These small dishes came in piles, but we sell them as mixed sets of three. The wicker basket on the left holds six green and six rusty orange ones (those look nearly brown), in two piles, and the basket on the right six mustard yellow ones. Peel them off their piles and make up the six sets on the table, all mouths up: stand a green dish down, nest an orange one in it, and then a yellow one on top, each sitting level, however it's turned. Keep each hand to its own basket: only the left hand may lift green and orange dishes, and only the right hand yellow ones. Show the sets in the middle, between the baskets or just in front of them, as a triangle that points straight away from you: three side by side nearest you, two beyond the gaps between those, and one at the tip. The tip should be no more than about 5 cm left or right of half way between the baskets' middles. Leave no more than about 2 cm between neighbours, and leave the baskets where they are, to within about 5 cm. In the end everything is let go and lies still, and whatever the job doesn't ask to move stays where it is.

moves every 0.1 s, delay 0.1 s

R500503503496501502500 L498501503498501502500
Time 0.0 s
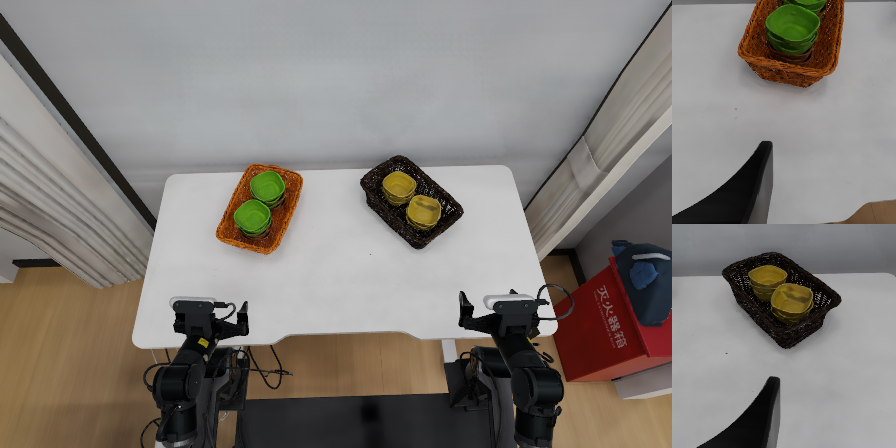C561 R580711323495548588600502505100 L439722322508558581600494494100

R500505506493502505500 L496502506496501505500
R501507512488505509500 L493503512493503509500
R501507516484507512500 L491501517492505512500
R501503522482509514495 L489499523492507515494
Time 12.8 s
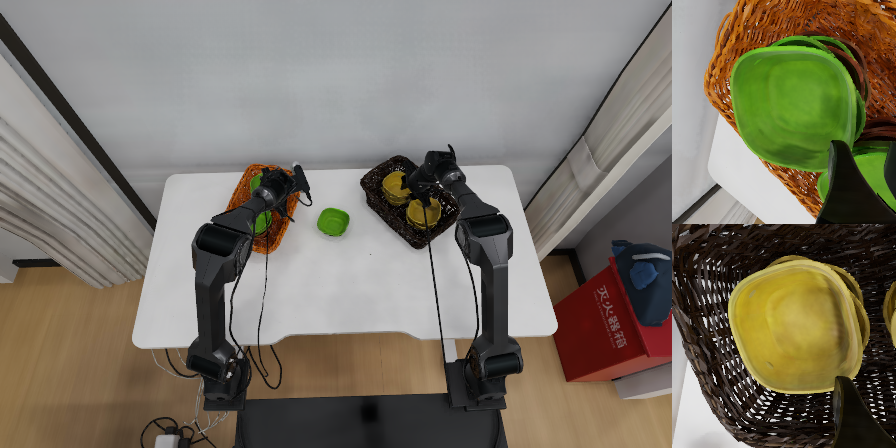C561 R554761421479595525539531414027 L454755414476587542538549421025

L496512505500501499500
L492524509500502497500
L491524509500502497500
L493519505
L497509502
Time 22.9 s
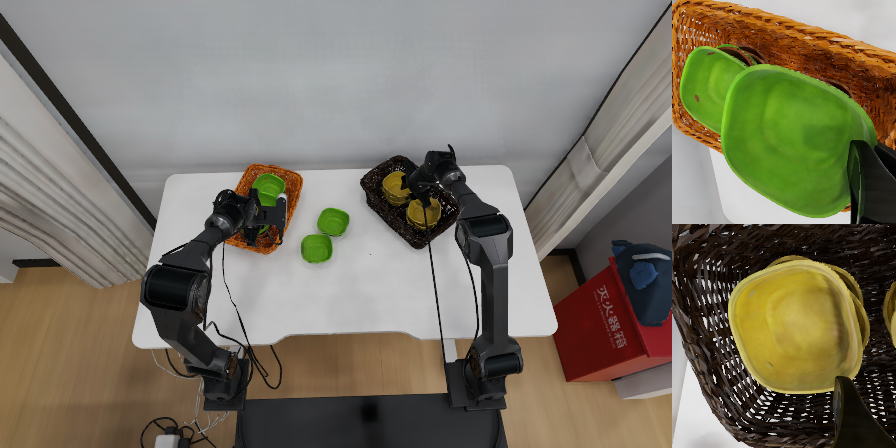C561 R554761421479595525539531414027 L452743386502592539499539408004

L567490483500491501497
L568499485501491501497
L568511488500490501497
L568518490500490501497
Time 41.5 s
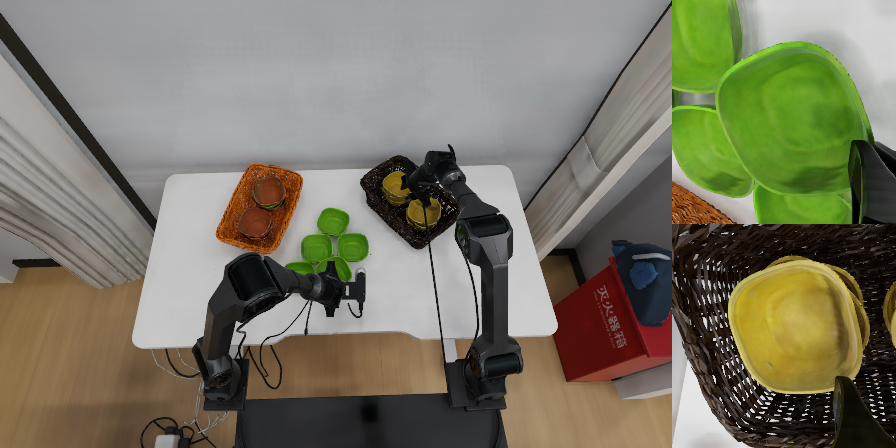C561 R554761421479595525539531414027 L497779353499592540498540408002

L504499501
L503499501
L503499501
L502499501
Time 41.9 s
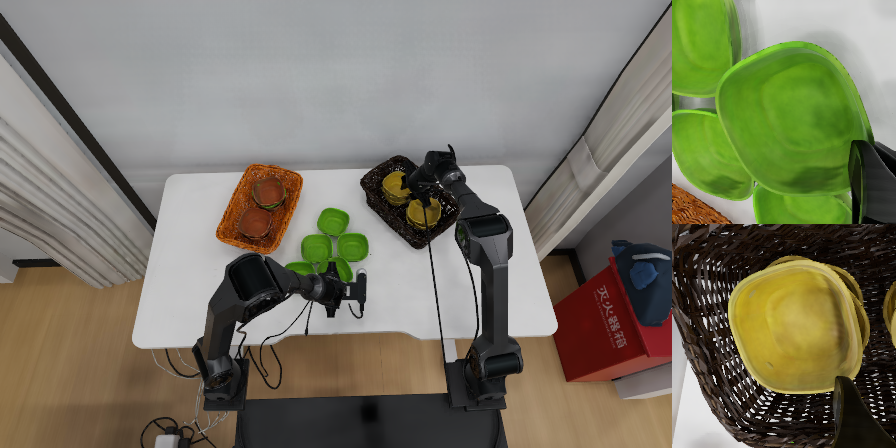C561 R554761421479595525539531414027 L498779353499592540498540408002

hold
hold
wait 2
L500507500501501500498
L500514501502501500498
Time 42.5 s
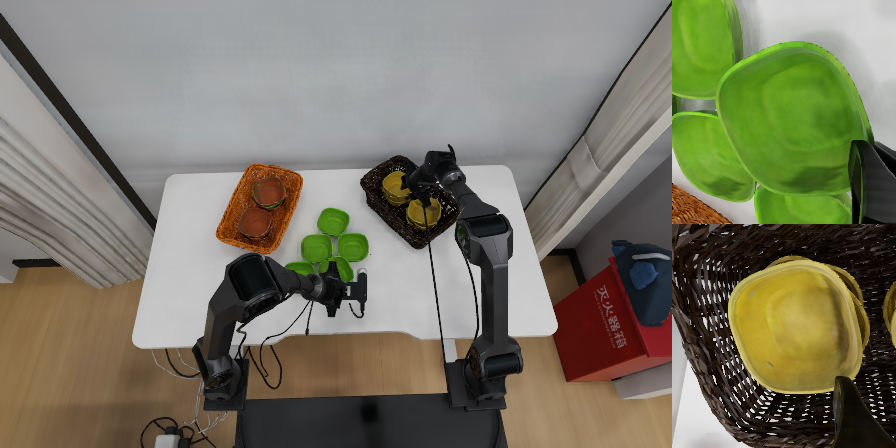C561 R554761421479595525539531414027 L498779353499591540498540409002

L500513500
L498510499
L497505498
L496504497
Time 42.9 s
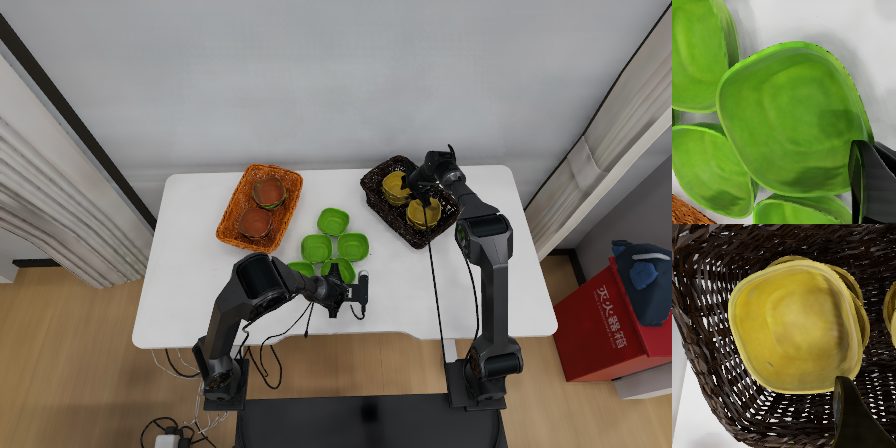C561 R554761421479595525539531414027 L499782354501591542497542409002

L495502497500499501514
L495501497500499501514
L492489497500499501510
L489476498
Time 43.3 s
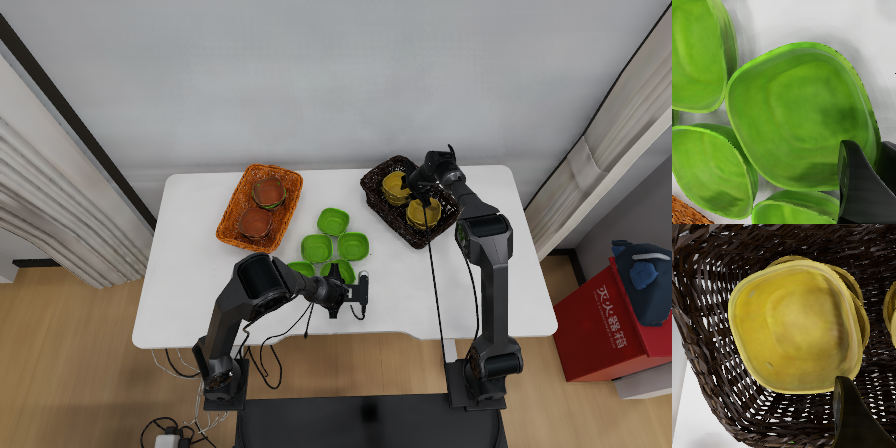C561 R554762421479595525539531414027 L500782354501591542497542409015

L475465509500496502500
L461460519501494502500
L448465532501491503500
L443471540501490503500
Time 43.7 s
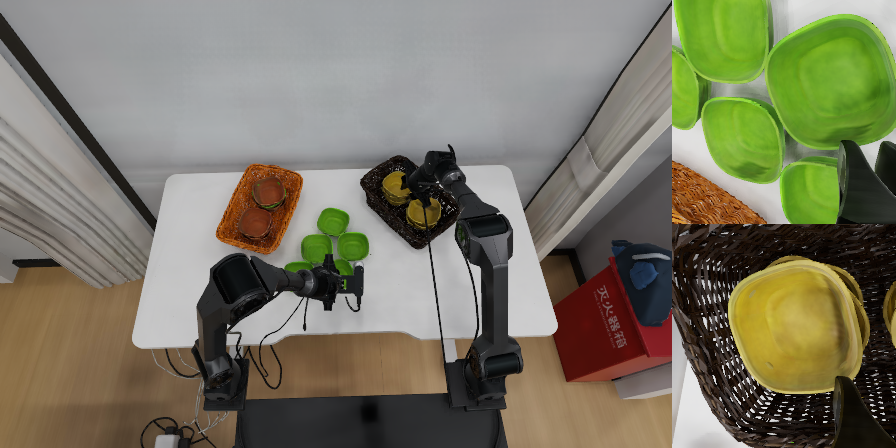C561 R554762421479595525539531414027 L494771358501590544499544410015

L444478545501490502500
L447482547502490502500
L452484551502490501506
L455485554503490500506
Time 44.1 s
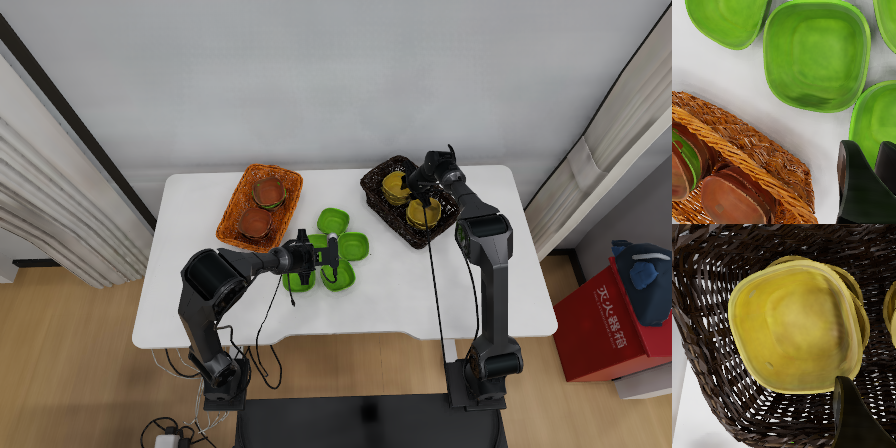C561 R554762421479595525540531414027 L477764373494589545508546411016

L458488556503490500505
L459492556502491500500
L462496557501491500500
L465498558501492499500
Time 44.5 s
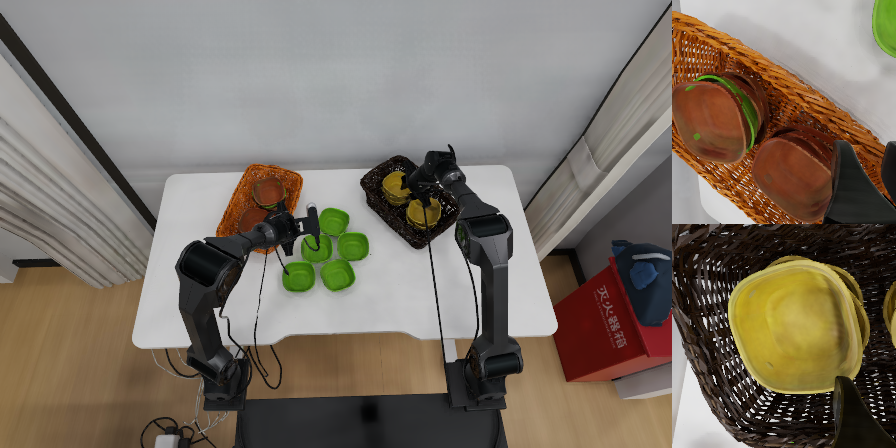C561 R554762421479595525540531414027 L463759392488587548517549415022

L470502552501493499500
L474505545500494500500
L481508531499496500500
L486511521498497500500
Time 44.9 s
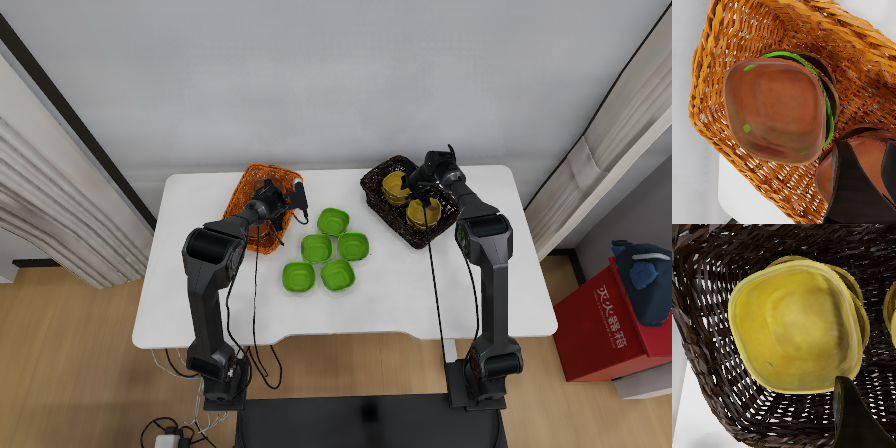C561 R554762421479595525540531414027 L455760410486586549522551417022

L491508509
L494505503
L495502499
L495501499
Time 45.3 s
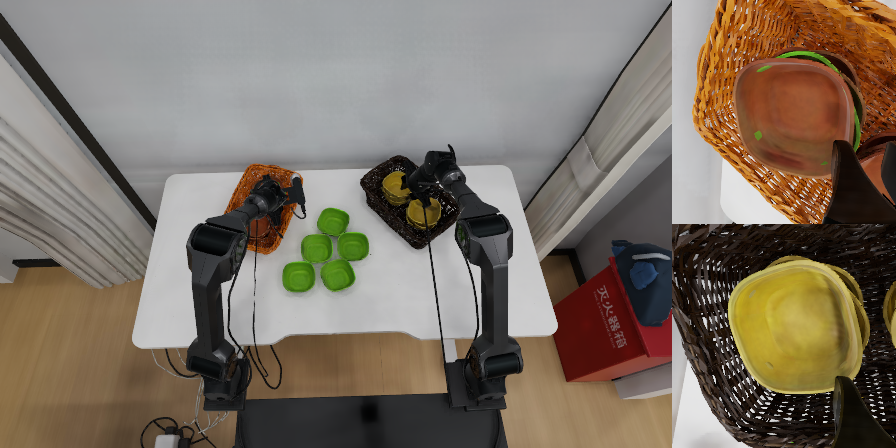C561 R554762421479595525540531414027 L453762414485586548523550417022

L495501498
L495501498
L496501498
L497501499
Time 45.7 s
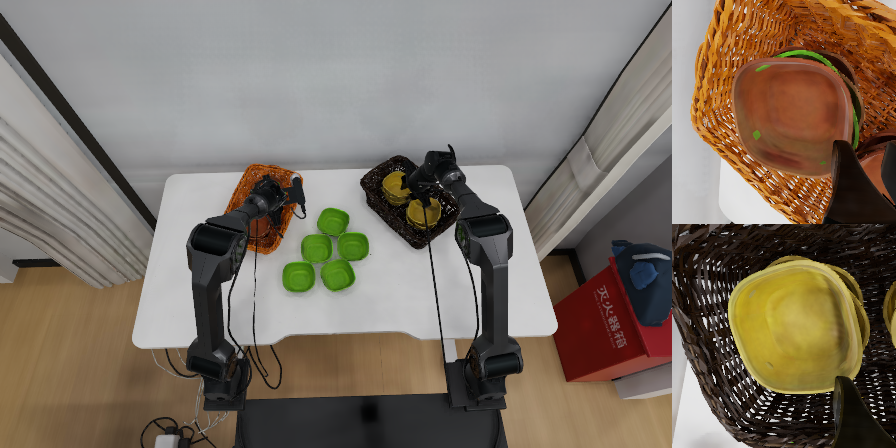C561 R554762421479595525540531414027 L453762414485587548523550417022

hold
hold
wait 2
L496510506500501499500
L492521512
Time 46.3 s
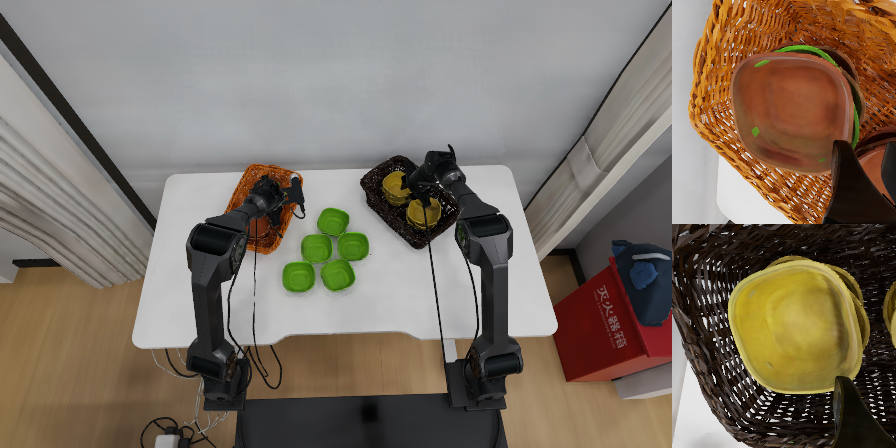C561 R554762421479595525540531414027 L452763414485587547524549416022

L493521513
L497515511
L500505508
L503499507502502499500
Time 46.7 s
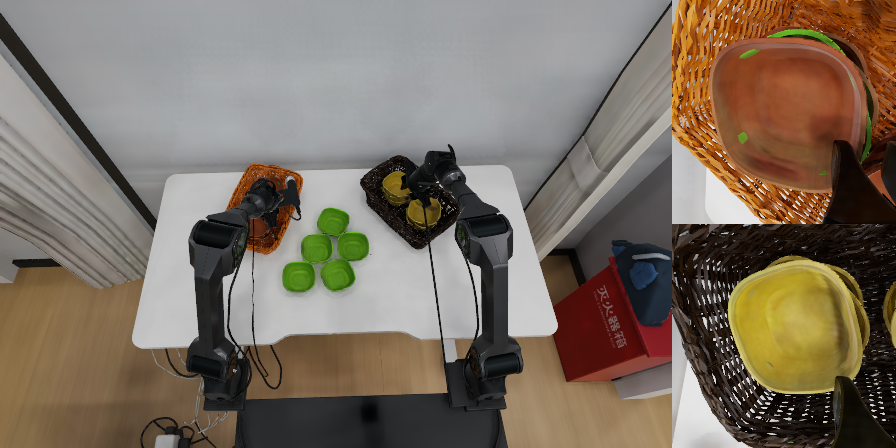C561 R554762421479595525540531414027 L449770416485588545525547416022

L503498505
L503497505
L503498504502501499488
L503498503502501499488
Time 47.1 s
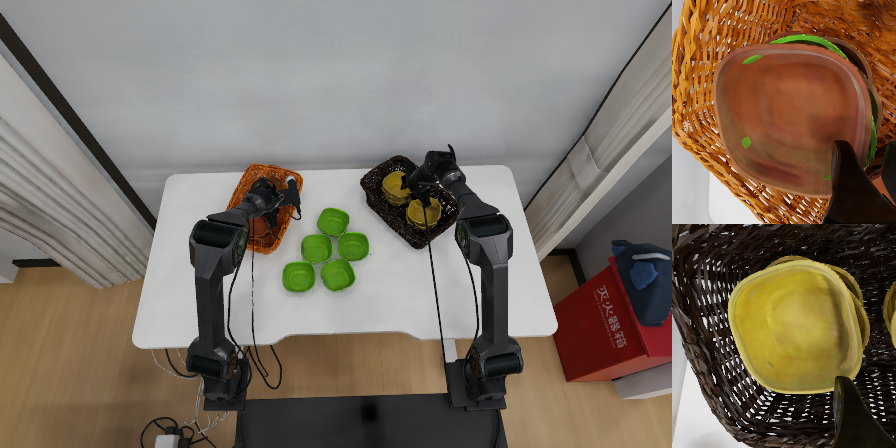C561 R554762421479595525540531414027 L449769417486588546524548416019

L502499502501500499483
L501499501501500499489
hold
hold
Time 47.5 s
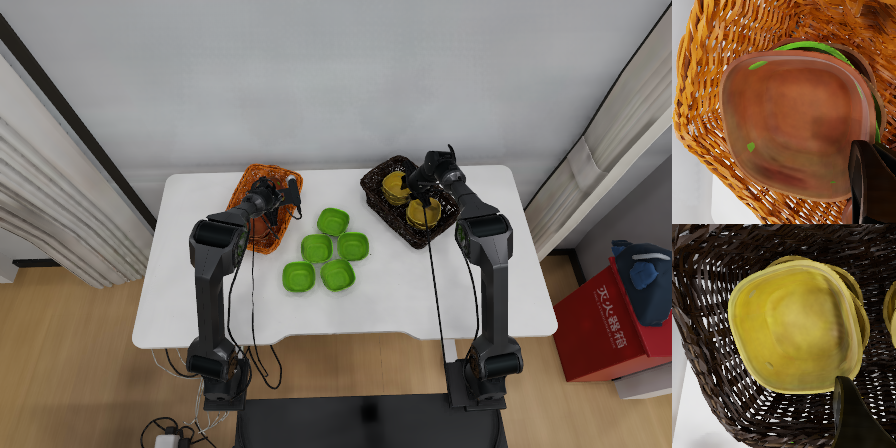C561 R554762421479595525540531414027 L450769418487587547524549416002

hold
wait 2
L501483498
L502466496
L512447491498502501498
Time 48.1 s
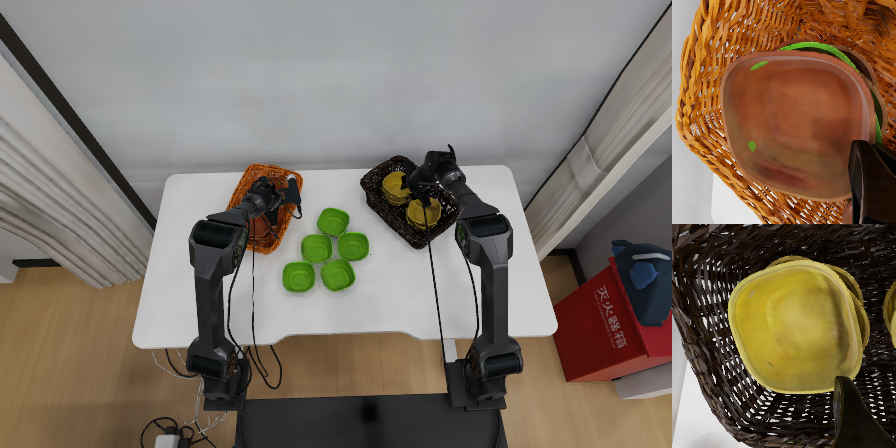C561 R554762421479595525540531414027 L450767417487587547525549416002

L523434488498504501498
L546449481497506500498
L562469475495507500498
L570498471494507500498
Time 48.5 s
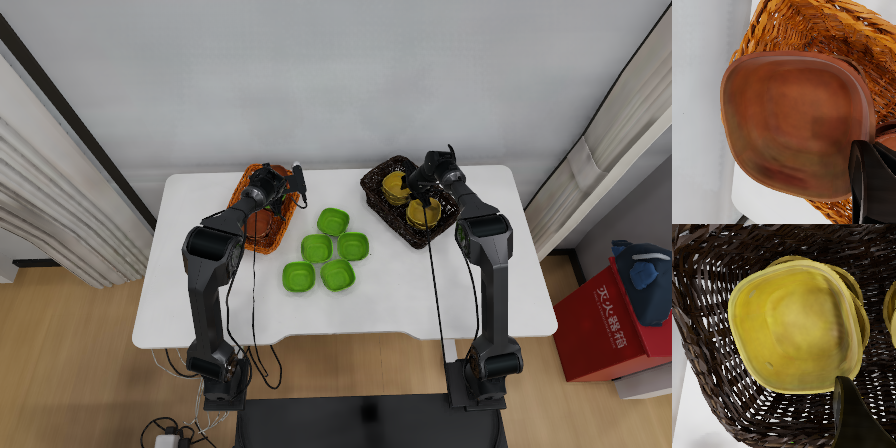C561 R554762421479595525540531414027 L458750414488588546522548415002

L571515471494506500498
L567530473494505501498
L564538475494505501498
L555540479496505502498
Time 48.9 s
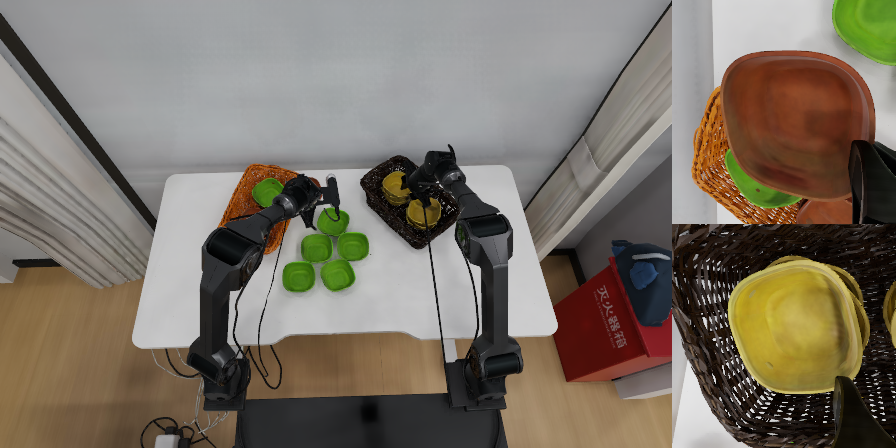C561 R554762421479595525540531414027 L481755405492591541516542411002

L547538483497504502498
L533531489499503501498
L522524494
L512512499
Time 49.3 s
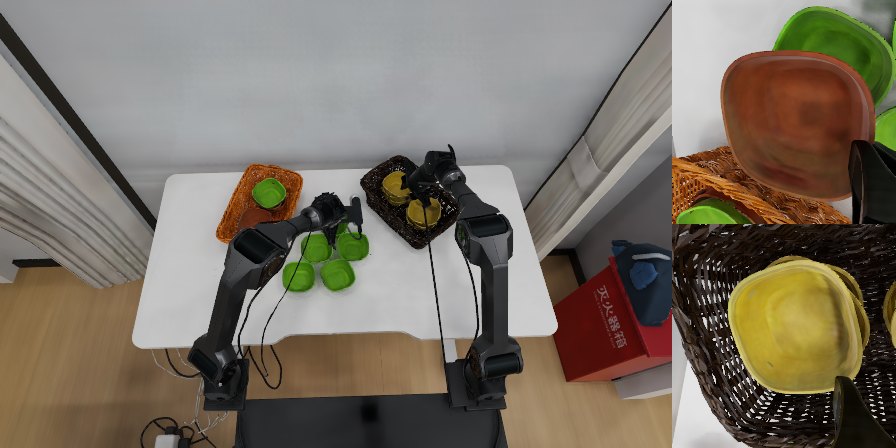C561 R554762421479595525540531414027 L494768399492592537513538408002

L507505501
L504500500
L504499500
L504499500
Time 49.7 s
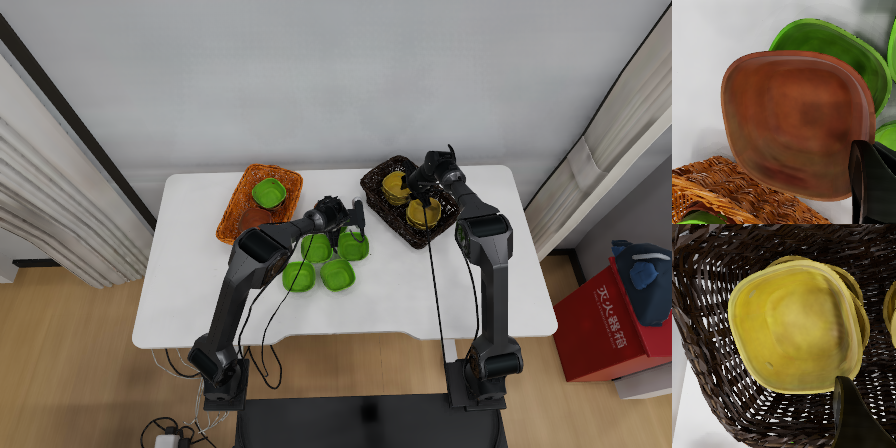C561 R554762421479595525540531414027 L496771399492592538513539409002

L504499500
L504499500
L503499500
hold
hold
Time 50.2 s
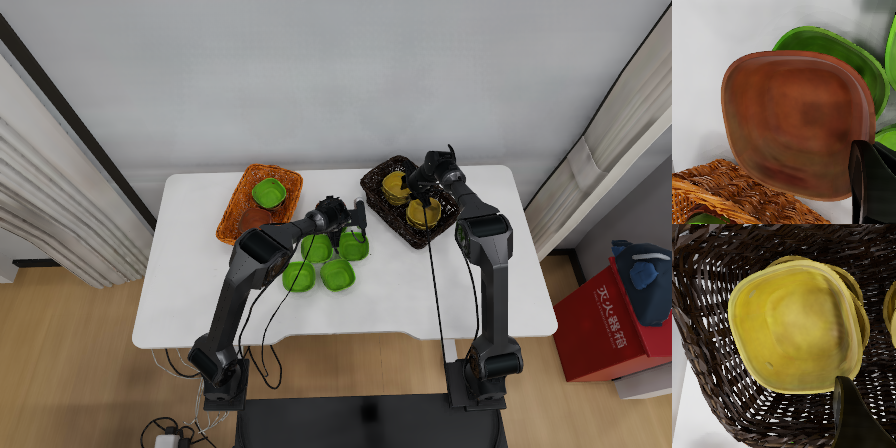C561 R554762421479595525540531414027 L497770399493592539512539409002

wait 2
R502509505 L502514499501500501498
R505519510500501499500 L505527498502500502498
R505520511 L505529498
R504515511 L502526497
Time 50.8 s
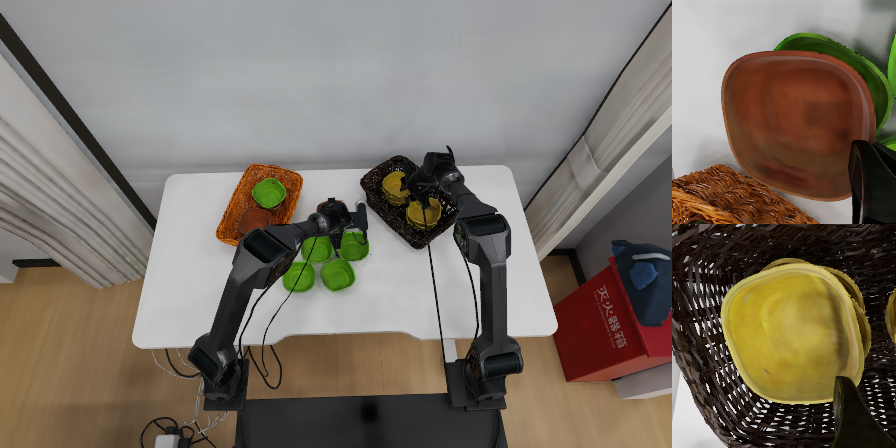C561 R554765421480595523540530413027 L498774399492591540511541410002

R504506509 L500516498
R504500508 L499509498
R504498506502500500494 L498505498
R503498505502500500494 L498504498
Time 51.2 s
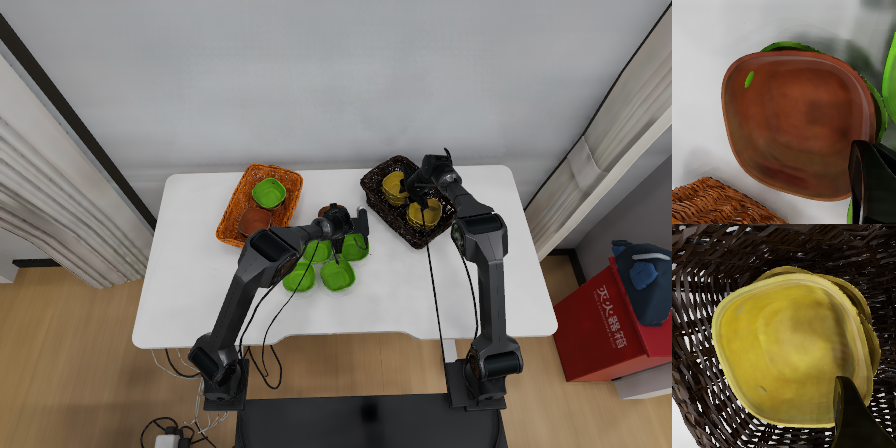C561 R554768422480595523539529413025 L499779399491591541511542410002

R503498505502500500486 L498503497499500500514
R503498505502500500489 L498502497499500500514
R503498504501500500485 L497493495499500500510
R502499503501500500489 L496484493
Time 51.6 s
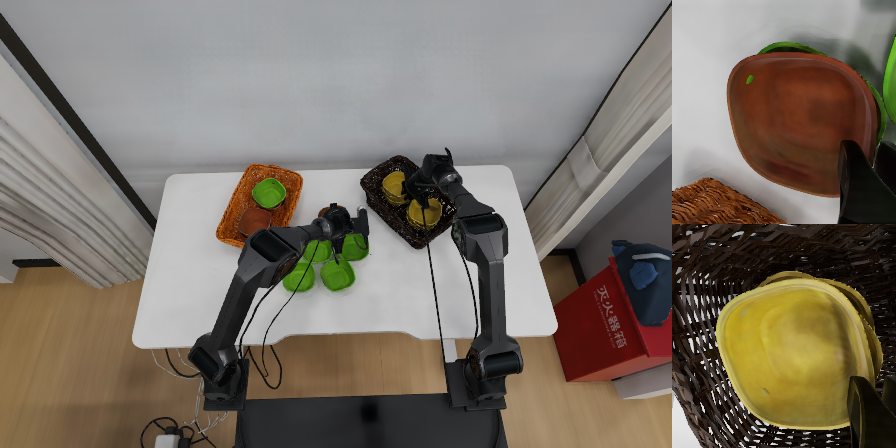C561 R555768423480595524540530413007 L499779399492591541511542410014

R501499501 L490471490499498500500
L484461488499496500500
R499483499 L474459486498494500500
R499467498 L466460485498493500500
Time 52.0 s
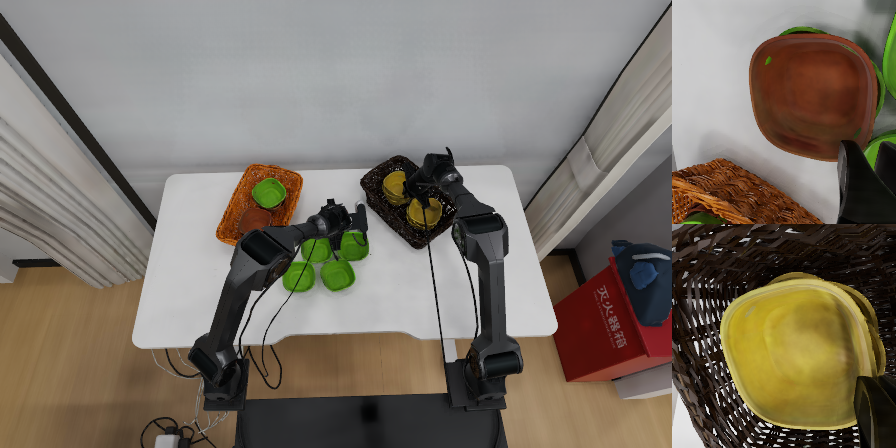C561 R555768424480595525540531414003 L497770398492590542513543411014

R494446489501493500498 L457466485498491500500
R490430481501487500498 L451471486498490500500
R477435467502479500498 L446478487497490500505
R465446456503475501498 L444482487497489500505
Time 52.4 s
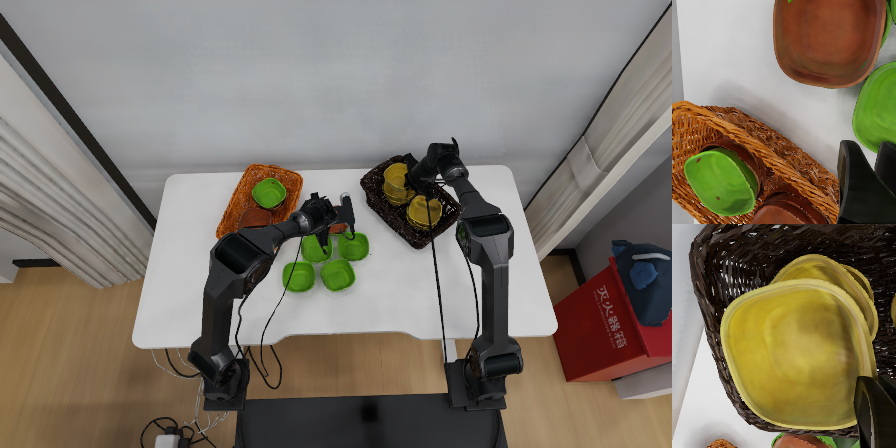C561 R554753422478594525546532417003 L485758394490590542521543412015

R449472451502472501498 L442488488497490500500
R439493450502470501498 L441493488497490500500
R434514459502469501498 L442502488497491500500
R433524469503470501498 L444508489498491499500
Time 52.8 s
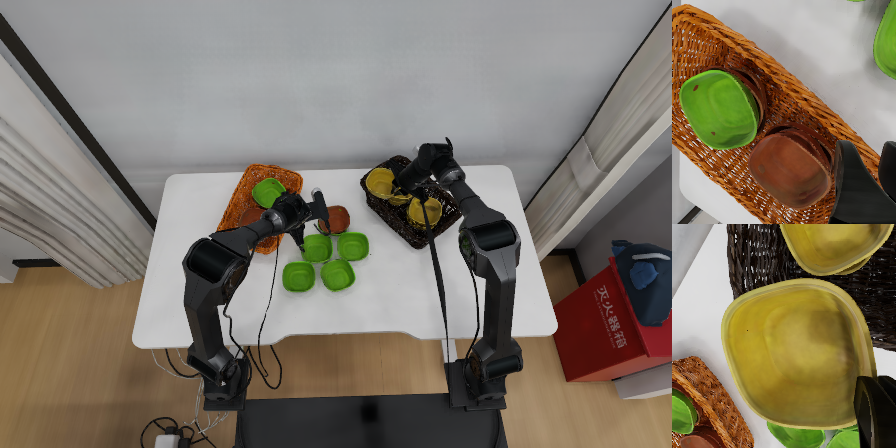C561 R540744408471594520569534436003 L467753391485591538531541414019

R434532481504472502498 L450516492499492498505
R435541488503473502498 L455521494499493498505
R444543495502477501498 L466523497500495499505
R451539501502481501498 L475523500500497500500
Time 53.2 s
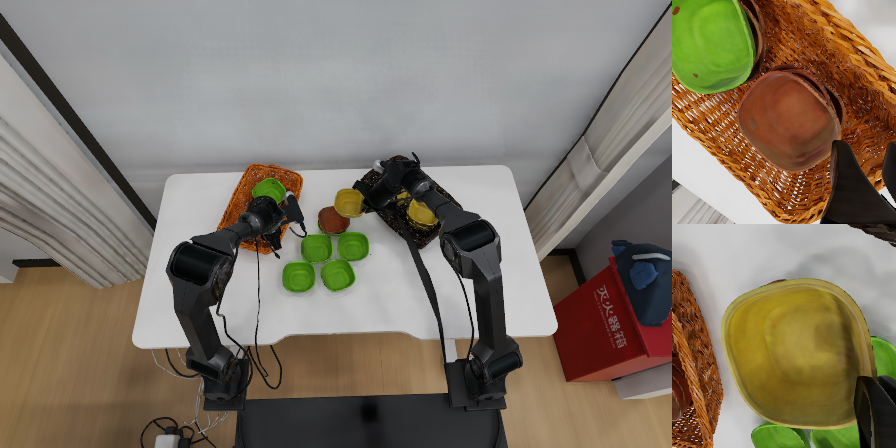C561 R520756402465593512585537462003 L451758389482592535539539417023

R466529503502489501498 L486521501
R476522503501494502498 L491520500
R486511501501497502498 L494514498
R491502501 L495508497
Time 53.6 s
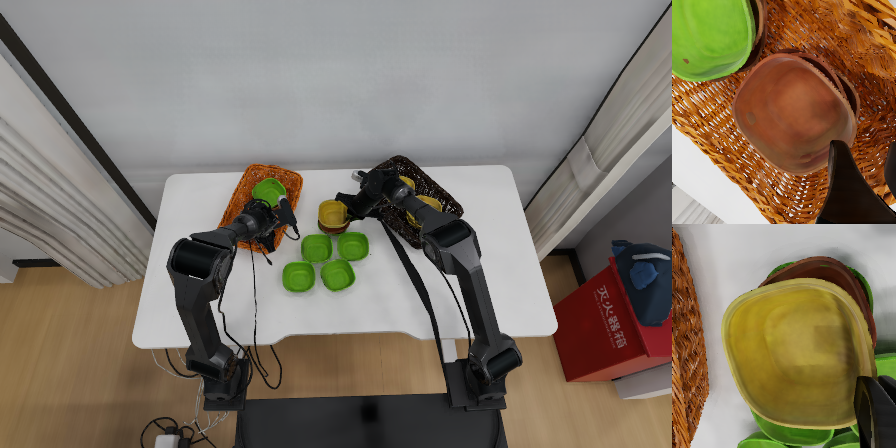C561 R510767403464593508589537474003 L447763390482592536540540418025

R493497499 L495505497
R493496499 L495504496
R494497499 L495504496
R494497498 L495504496
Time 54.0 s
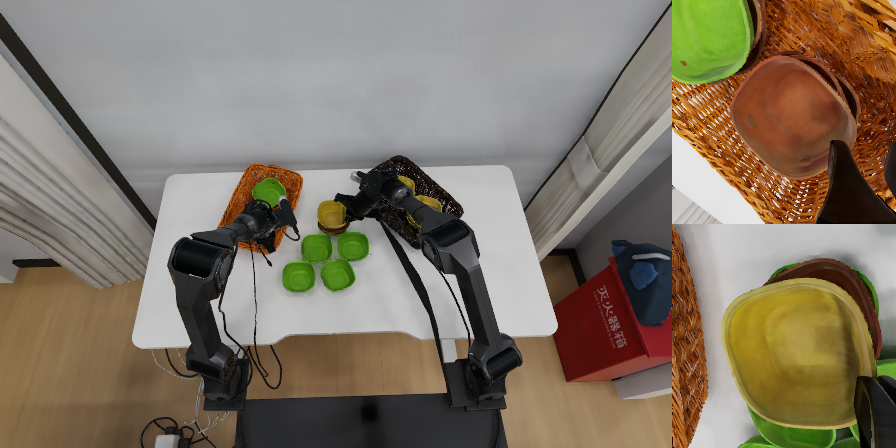C561 R510768403464593509589537475003 L447764390482592536540540418025

R494497498 L497504497
R496498499 L498502498
R498498499 L499501499
hold
